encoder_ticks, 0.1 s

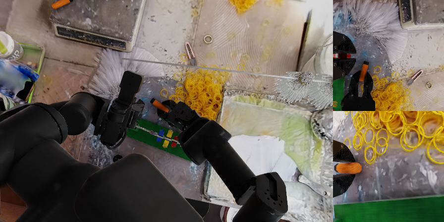R joints -45 -5 99 -63 152 -22 -20, 289 164 21, -5 57 -82, -100 -9 0, 20. L joints 33 39 -14 -144 82 29 80, 222 216 208, 39 15 -91, 35 -93 -1, 8. Camera 144 18 1229, 12 11 -99, 67 -74 0
1533,1996,3174,1337,3780,1793,1824,20,2429,2489,1884,411,2979,2383,2962,8

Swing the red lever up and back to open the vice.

1533,1996,3174,1337,3780,1793,1824,0,2429,2488,1888,419,2974,2385,2948,5
